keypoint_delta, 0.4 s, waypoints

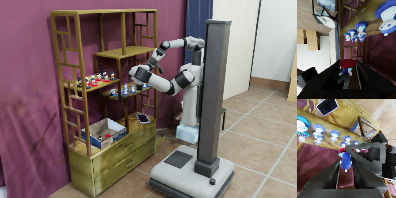R -31 488 1915, -59 81 7, -14 -1 -99, 33. L -36 519 1909, 23 36 90, -97 1 25, 44. Camera 1115, 0 34 94, 100 0 0

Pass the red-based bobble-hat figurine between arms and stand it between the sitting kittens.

R504492499502501516498501486 L500500500509500498492500502
